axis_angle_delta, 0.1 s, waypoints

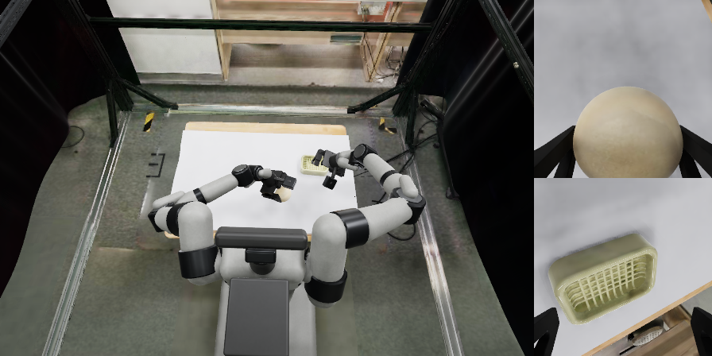R 486 -214 112, 31 41 -86, 13 88 46, 89. L 364 -51 90, -14 -50 -85, -93 35 -6, 65. Camera -193 -22 1206, 49 3 -87, 4 -100 -1

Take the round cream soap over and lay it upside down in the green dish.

right position: -3.0 2.0 0.5; rotation: 0.98 0.15 -0.11 14.3; gripper: 9.0
left position: 0.5 0.5 0.8; rotation: -0.86 0.37 0.35 14.6; gripper: 2.4
